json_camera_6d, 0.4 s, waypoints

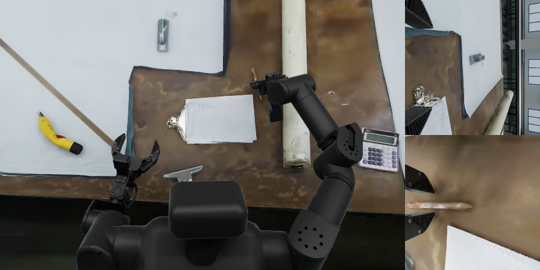R 220 -209 1365, -10 -24 97, -98 19 -5, 31. L -211 -3 1175, 19 -81 56, 98 19 -6, 108. Camera 1255, -1 -31 -95
{"right": {"position": [0.220, -0.209, 1.365], "rotation": [0.168, 0.954, 0.250, -0.981, 0.187, -0.054], "gripper": 0.031}, "left": {"position": [-0.211, -0.003, 1.175], "rotation": [0.058, -0.560, -0.827, 0.981, 0.185, -0.057], "gripper": 0.108}}

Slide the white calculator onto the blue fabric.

{"right": {"position": [0.231, -0.212, 1.268], "rotation": [0.165, 0.954, 0.251, -0.981, 0.185, -0.055], "gripper": 0.032}, "left": {"position": [-0.211, -0.003, 1.175], "rotation": [0.058, -0.560, -0.827, 0.981, 0.185, -0.057], "gripper": 0.108}}
